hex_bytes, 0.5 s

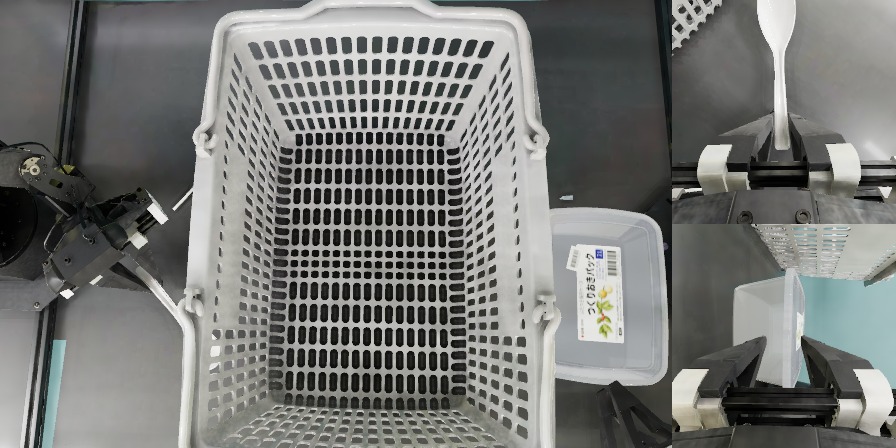R 278 717 -37, -45 15 88, 0 -99 17, 32. L -284 751 110, 39 80 -47, -77 0 -64, 12. Camera 793, -5 97 24, 100 5 0

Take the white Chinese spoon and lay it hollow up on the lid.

8E0B516C3B1A8789B084EB819523FE86E9A1859FFC
